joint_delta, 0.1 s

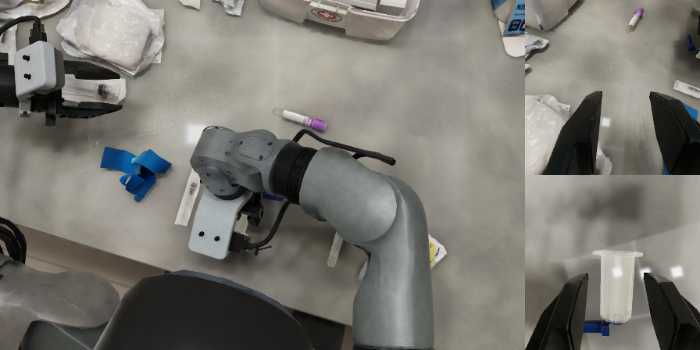R joints -103 -2 104 22 19 -14 74, 136 46 18, -36 -20 -91, -2 98 -20, 38. L joints -42 99 -75 20 -83 -34 -71, 236 246 111, 33 -81 -48, -92 -39 4, 35. Camera 155 4 714, 7 5 -100, 31 -95 -2

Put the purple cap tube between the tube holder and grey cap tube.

R500500500500500500500502 L500500500500500500500501
